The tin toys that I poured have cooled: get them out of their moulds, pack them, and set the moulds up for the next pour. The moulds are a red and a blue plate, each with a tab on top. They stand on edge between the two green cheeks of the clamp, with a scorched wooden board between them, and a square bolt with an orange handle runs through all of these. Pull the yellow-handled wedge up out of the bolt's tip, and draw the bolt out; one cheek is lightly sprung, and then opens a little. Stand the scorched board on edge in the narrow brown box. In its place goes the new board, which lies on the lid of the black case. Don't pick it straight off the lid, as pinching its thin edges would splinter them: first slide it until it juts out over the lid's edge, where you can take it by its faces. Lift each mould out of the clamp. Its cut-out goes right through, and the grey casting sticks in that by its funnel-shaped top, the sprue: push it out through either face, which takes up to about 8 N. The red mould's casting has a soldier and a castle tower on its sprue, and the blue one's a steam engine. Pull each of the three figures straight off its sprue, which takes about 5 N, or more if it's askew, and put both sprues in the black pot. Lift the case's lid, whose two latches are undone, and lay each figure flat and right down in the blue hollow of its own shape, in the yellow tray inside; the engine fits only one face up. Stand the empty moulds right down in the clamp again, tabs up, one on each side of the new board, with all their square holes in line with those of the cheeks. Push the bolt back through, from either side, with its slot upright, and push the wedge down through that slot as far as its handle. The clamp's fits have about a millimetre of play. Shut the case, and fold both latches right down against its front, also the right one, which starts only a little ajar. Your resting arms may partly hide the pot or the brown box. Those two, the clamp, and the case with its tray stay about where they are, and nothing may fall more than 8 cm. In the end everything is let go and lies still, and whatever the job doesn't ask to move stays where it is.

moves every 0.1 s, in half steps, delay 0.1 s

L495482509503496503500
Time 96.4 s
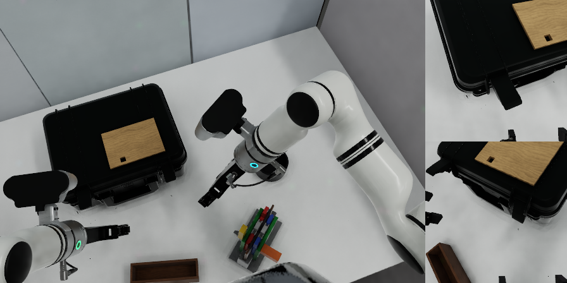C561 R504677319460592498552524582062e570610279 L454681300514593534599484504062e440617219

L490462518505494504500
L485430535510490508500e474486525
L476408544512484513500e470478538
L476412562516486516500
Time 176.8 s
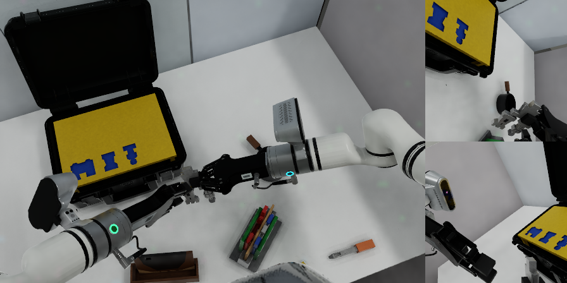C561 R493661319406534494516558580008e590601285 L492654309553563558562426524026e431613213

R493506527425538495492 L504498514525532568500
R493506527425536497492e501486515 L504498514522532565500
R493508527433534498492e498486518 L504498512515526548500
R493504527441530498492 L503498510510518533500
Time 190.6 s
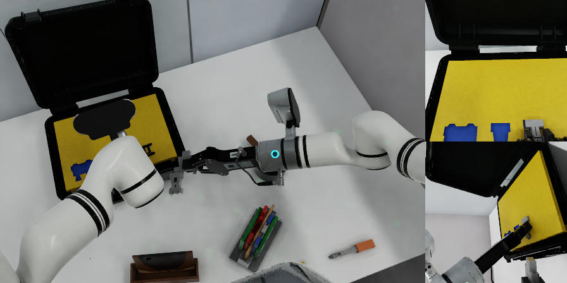C561 R491663326406535503535593504008e590599287 L461681342479584551593501537019e449595260

L501500498
L499500497
L500500500
hold
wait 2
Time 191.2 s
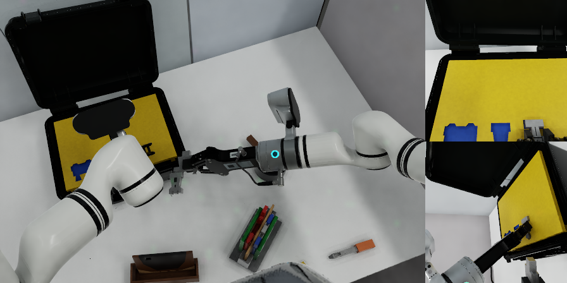C561 R491663326406535503535593504008e590599287 L461681342480584551593500537019e449594260

hold
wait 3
L500500500500500500514
L500500500500500500513
L498500499500500500510
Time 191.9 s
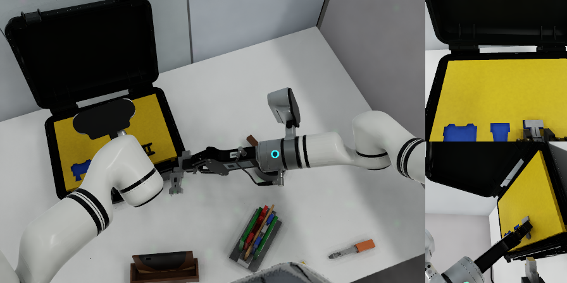C561 R491663326406535503535593504008e590599287 L461681343480584551593500537025e449594260

L495502496
L495502496
L495502496
L495502496
L499484485
L502468475
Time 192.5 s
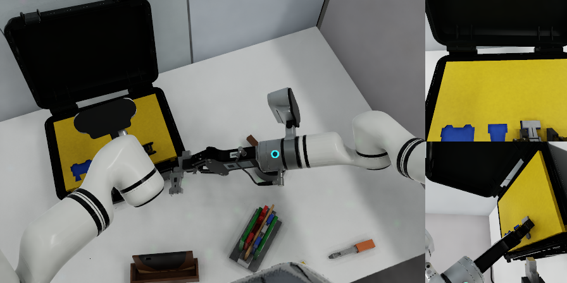C561 R491663326406535503535593504008e590599287 L462680341480584550593500537031e447594259

L511444468501504498500
L515430459503506497500
L530422445505516487508
L544420435507526479508
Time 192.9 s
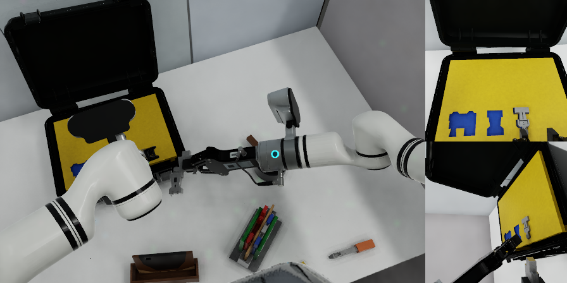C561 R491663326406535503535593504008e590599287 L468667332488584553595494530034e436592255

L547436427509530474509
L550452424510534472505
L546476429509530474500
L542494436509526475500
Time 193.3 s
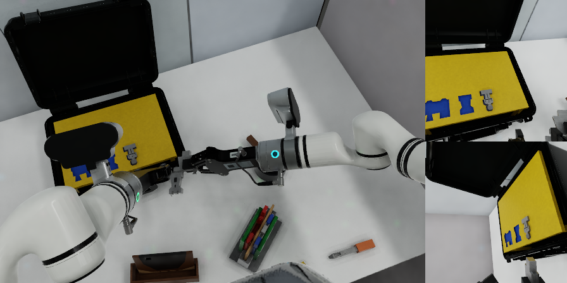C561 R491663326406535503535593504008e590599287 L479657318518580558596474507042e421591243

L529500453506518483500
L517500470504512489500
L508498488504508495500
L498500495e498508487
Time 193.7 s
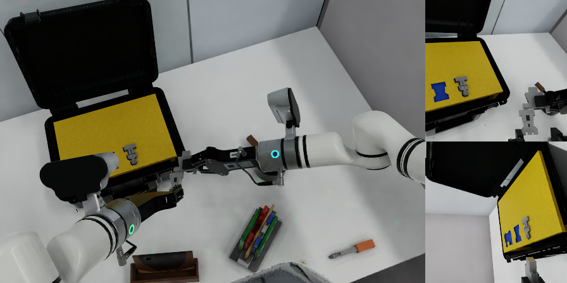C561 R491663326406535503535593504008e590599287 L484658310531576557593465496042e415593234

Le503508492
hold
hold
hold
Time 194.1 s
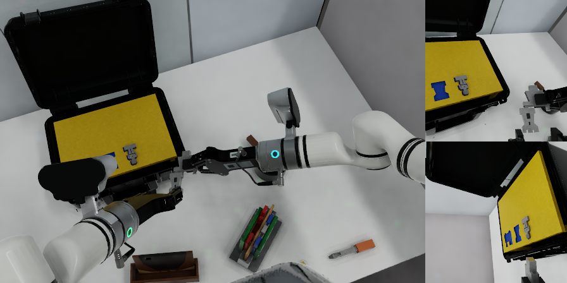C561 R491663326406535503535593504008e590599287 L484657310531575558593465495042e416595232

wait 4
L505512510506496500500
L510526519513494500500
L517534517507496498500
L516532521
L514524520
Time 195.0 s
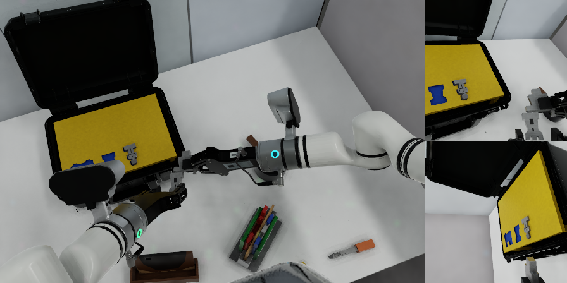C561 R491663326406535503535593504008e590599287 L486663315529572563594465497042e420600230

L512518515e516514503
L508510507
L504504501
L503502499501500498470
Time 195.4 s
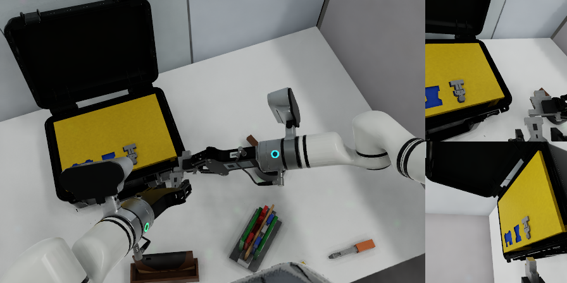C561 R491663326406535503535593504008e590599287 L487665317529572563594465496042e422602231

L503500499503500499470
L502500501500500500481
L502500501500500500488
L501500498500500500488
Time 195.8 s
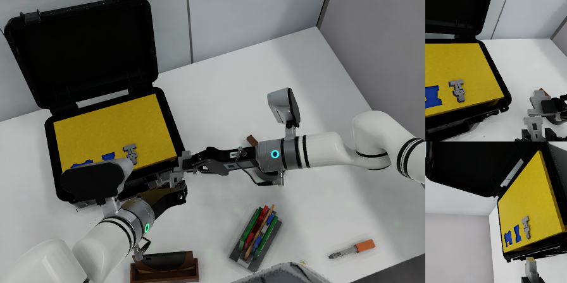C561 R491663326406535503535593504008e590599287 L487665317529572563594465496025e422603231

L501500498500500500488
hold
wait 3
L500500500496502501490
L500498500491504501490
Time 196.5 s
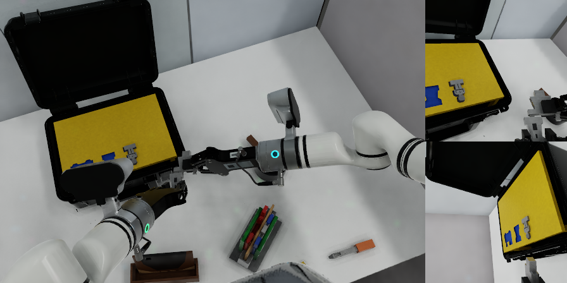C561 R491663326407535503535593504008e590599287 L487665316530573562594465496025e422602231

L499498496492504499490
L499498491494504500490
L499500485
L500500481
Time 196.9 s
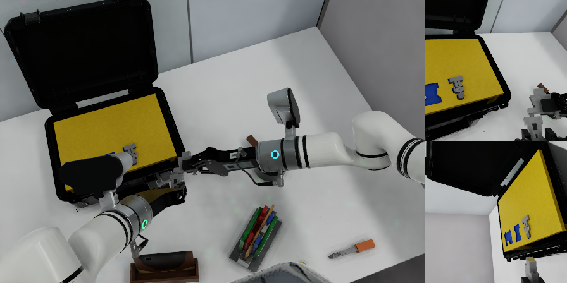C561 R491663326406535503535594504008e590599287 L487665315531575559594465496025e421599233

L500502477
L494502475
L493502485
L495502496
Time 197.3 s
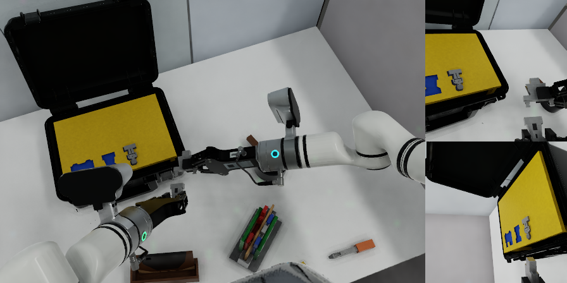C561 R491663326406535504535594504008e590599287 L488665310531575558593465495025e420600231

L495502502
L496502501
L496500501
hold
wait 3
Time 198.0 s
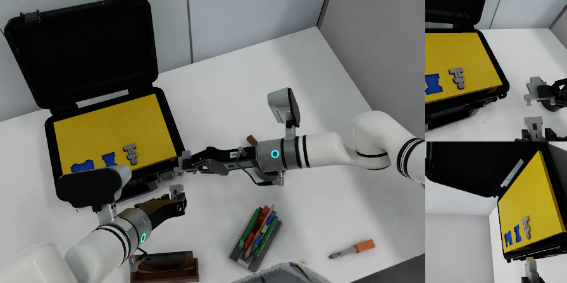C561 R491663326406535503535593504008e591598288 L487665311531575558594465495025e420599231

R516508508497504490492 L480492503498492506490
R535518516491508482492 L462484506496486511490
R569532533488516468492 L444476514493480519490
R591544543486522457492 L431474520491476525490
R605546552488526451492 L427490538493476525490
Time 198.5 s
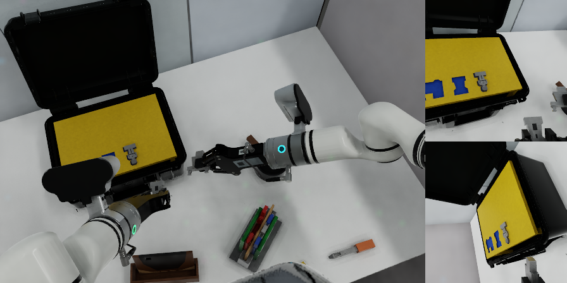C561 R502670330416554508553584489008e596589292 L475662313512581557597478511025e421598237

R607544557490528450492 L426510552495478521490
R607542557492528451492 L422532566493478521490
R604540560491530452492 L421542574493478519490
R589532555496528458492 L439540565497482516490e545506535
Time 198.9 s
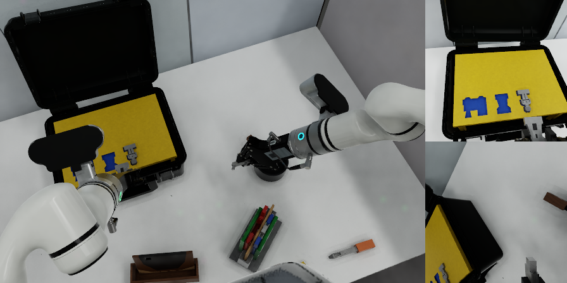C561 R525682339444582515574557465008e596573301 L458667326490584553596494528025e427596246

R571522551500522464492 L451538555498486512490e545510529
R546516533500512475492 L478534533498494506490
R543518524501506479492 L492530516
R521512507502498488492 L502518505
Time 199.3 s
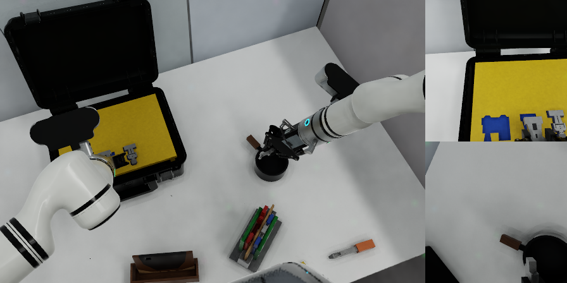C561 R537686347464591521577542452008e590566306 L451674333482584551594500534025e433597250

R504504499 L502506501
hold
hold
hold
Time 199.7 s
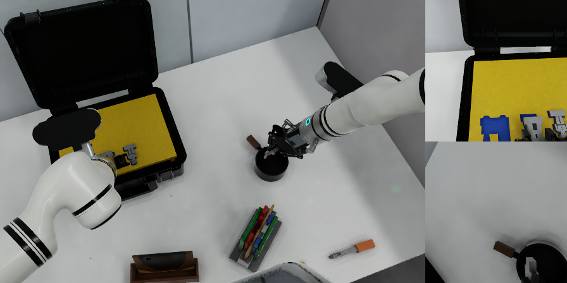C561 R538686347465591521579541454008e589567306 L451675333482584551594500534025e434597250

hold
R499516497 L499510510
R501530498 L493520519
R503542497 L495520515
R503546497 L502520507
R502544494e504558478 L503516503
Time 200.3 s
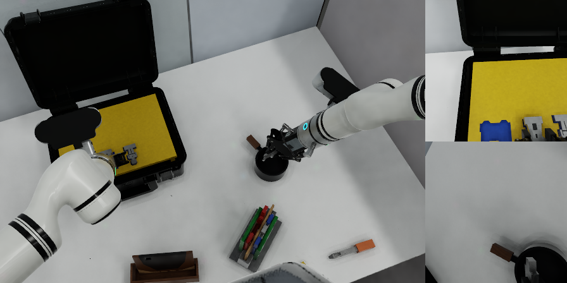C561 R537692348465591521579541455008e589573305 L450678336482584551594500534025e435597251

R501542492e504556476 L502514501
R505536491 L500510500
R503528492 L501510498
R501514498 L500506500
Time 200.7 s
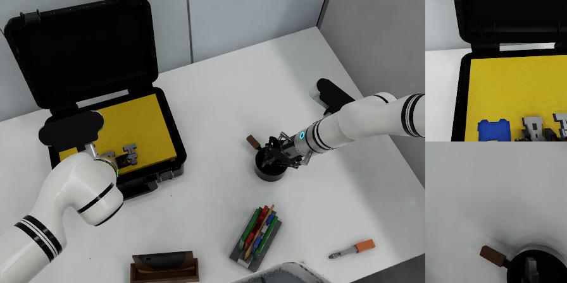C561 R537699347465591521579541454008e589582301 L450681336482584551594500533025e437598251

R501506496
hold
hold
hold
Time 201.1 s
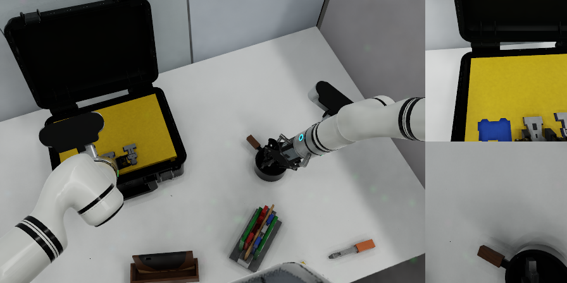C561 R537700346465591521579541454008e588583301 L450681336482584551594500534025e437599251

hold
R502500501500502500514 L502500501499500502514
R502500501500502500512 L500500500499500502513
R501498503500500500510 L501502498500500500510
L497502497
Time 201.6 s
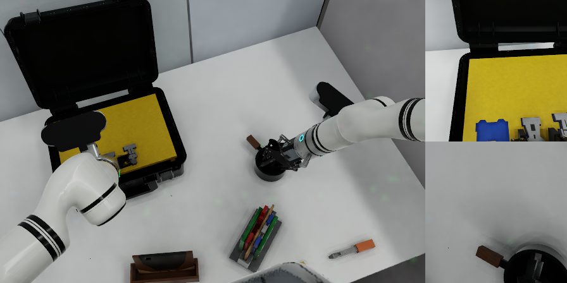C561 R537700346465591521579541454019e588583301 L450681336482584552594500533036e437599251

L497502497
L496502499
L496502499
L497502497
L497502497
R503482499 L501482485
